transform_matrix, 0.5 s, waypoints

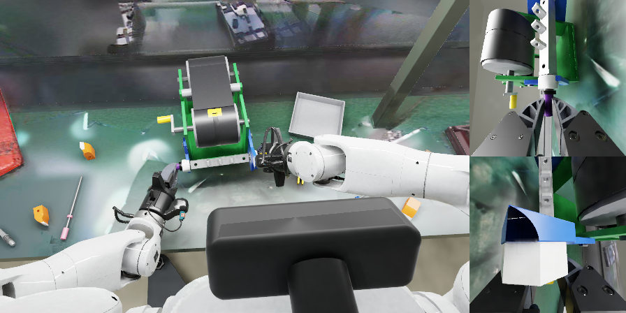R 467 -55 83, 51 42 -75, 81 5 58, 16. L 442 189 85, 94 -29 -19, -21 -2 -98, 16. Camera 11 48 872, 50 -3 -87, -5 -100 0
right matrix: -0.284 0.813 0.508 0.467 0.905 0.052 0.423 -0.055 0.317 0.580 -0.751 0.083; gripper: 0.016
left matrix: -0.276 -0.208 0.938 0.442 -0.958 -0.022 -0.287 0.189 0.080 -0.978 -0.193 0.085; gripper: 0.016

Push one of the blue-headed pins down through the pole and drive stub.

right matrix: -0.292 0.813 0.503 0.467 0.900 0.055 0.433 -0.055 0.324 0.579 -0.748 0.083; gripper: 0.031
left matrix: -0.280 -0.208 0.937 0.442 -0.956 -0.022 -0.291 0.186 0.082 -0.978 -0.193 0.085; gripper: 0.040
